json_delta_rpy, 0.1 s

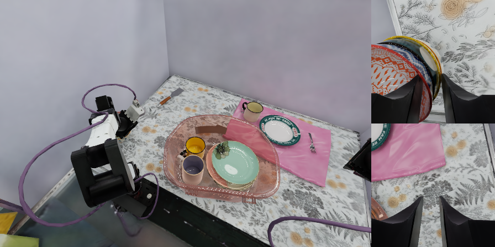R 326 -350 234, 64 -16 -75, -30 -95 -5, 21. L 180 475 85, 58 17 -80, -20 -92 -34, 25. Camera -123 4 726, 57 29 -77, 46 -89 1

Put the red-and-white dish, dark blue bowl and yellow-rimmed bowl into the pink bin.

{"left": {"position": {"x": 1.3, "y": 2.2, "z": 13.5}, "rotation": {"roll": 0.9, "pitch": -0.7, "yaw": -0.1}, "grip": 0.00}}
